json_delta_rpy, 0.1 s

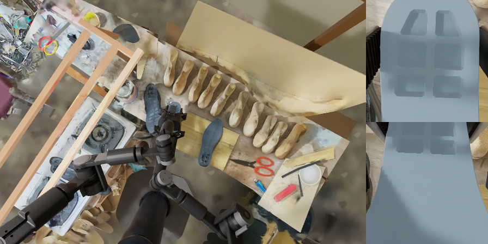R 589 53 116, 82 11 -56, 13 -99 0, 75. L 635 59 113, 42 5 -90, 12 -99 0, 59. Camera 535 -17 1364, 4 1 -100, 33 -94 0

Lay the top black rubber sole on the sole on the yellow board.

{"right": {"position": {"x": -0.4, "y": -0.1, "z": 0.6}}, "left": {"grip": 0.65}}
